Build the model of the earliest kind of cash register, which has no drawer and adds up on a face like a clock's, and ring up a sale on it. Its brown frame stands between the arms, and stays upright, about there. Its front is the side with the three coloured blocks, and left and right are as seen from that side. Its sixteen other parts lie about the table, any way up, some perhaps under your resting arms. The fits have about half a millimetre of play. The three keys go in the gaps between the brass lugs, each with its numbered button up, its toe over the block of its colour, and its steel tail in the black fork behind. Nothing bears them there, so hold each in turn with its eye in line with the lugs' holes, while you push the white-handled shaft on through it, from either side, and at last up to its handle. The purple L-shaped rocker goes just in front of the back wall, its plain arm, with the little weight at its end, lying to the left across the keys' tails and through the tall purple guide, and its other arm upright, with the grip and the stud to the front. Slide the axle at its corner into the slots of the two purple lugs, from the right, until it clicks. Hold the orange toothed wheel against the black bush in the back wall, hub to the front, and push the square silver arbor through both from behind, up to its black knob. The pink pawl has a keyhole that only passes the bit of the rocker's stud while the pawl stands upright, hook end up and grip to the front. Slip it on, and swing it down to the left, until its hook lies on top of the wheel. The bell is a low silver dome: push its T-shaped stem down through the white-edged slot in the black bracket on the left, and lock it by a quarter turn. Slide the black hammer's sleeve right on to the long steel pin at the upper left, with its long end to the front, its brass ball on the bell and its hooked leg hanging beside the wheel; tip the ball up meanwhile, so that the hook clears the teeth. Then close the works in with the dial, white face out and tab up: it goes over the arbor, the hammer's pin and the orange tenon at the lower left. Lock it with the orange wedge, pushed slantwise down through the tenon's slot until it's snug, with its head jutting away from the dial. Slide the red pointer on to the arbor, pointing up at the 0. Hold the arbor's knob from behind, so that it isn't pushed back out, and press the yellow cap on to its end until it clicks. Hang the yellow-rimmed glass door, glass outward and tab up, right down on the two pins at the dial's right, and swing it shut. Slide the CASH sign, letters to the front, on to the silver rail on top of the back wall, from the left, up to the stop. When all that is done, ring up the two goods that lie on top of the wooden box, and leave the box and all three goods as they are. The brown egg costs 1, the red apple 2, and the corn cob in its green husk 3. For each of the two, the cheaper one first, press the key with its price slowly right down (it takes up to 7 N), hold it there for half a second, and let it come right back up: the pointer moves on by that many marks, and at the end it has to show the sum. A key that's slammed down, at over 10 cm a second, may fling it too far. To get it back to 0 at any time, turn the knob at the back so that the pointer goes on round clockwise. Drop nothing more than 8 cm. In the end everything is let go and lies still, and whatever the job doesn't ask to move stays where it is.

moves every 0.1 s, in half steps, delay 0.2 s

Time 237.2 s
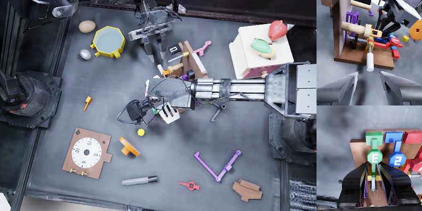C576 R509675293517598506457502590017 L499669331525547415588525540033

hold
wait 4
R502500502500502500483
R500500500500500500483
R502500500500500500494
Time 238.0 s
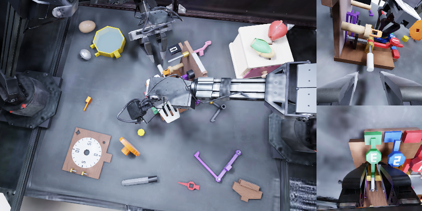C576 R509675293517598506458502591012 L499669331525547415588525540033

R500498500500500500494
R500500498500500500494
hold
hold
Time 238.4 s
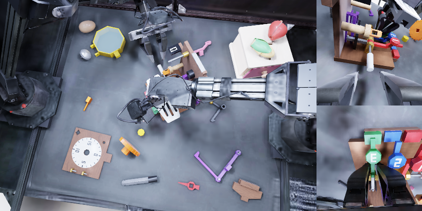C576 R510675294517598506458502591006 L499669331525547415588525540033

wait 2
R498496500496500511494
R498490498494500520494
R497488497491500524494
R497486495489498527494
R498494498492500518494
R497498497496500509494
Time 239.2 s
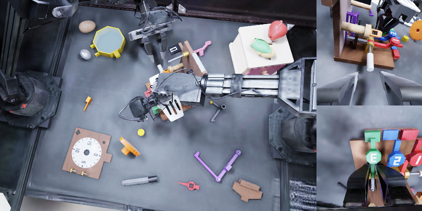C576 R509673293505600502457500590006 L499669331525547415588525540033

hold
hold
hold
hold
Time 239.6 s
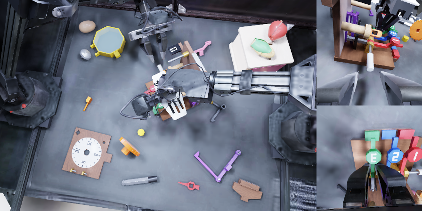C576 R509673293500600500457500590006 L499669331525547415588525540033

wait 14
L502506491
L506510482
L507512478
L507510476
L506510480500502498500
L507508484
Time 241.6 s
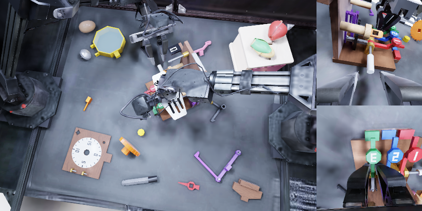C576 R509673293499600500457500590006 L500670329525547415588525540033

L504512483
L504514483
L503510485
L500510492
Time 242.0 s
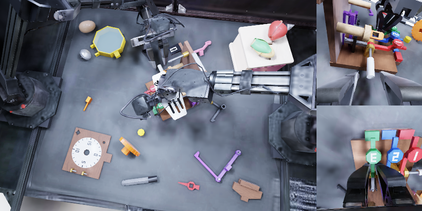C576 R509673293499600500457500590006 L501671326525547415589524539033

L499506496
L499506496
L500506498
L500504498
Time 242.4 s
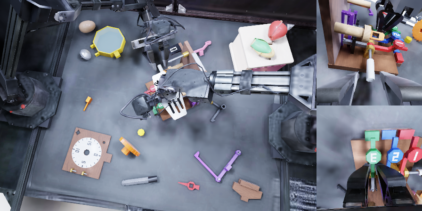C576 R509673293499600500457500590006 L501672325525547415589524539033

L500504498
L500504498500500500495
L500502500500500500495
L498504498498500500494
L500502498500500500494
L500502500500500500494
L498502500500502502494
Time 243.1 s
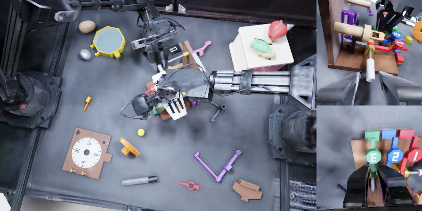C576 R509673293499600500457500590006 L501672325525547415589524539027

L500502500500500500494
L502498500500500500494
L500498500500500500494
L502498500500500500494
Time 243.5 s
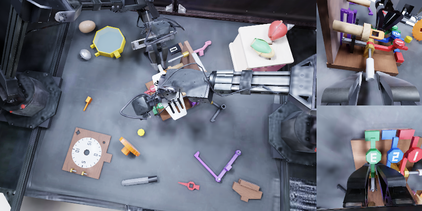C576 R509673293499600500457500590006 L501672325525547415589524539019

L500498502500500500494
L500500502500500500495
L502498502500500500495
L502500502500500500495
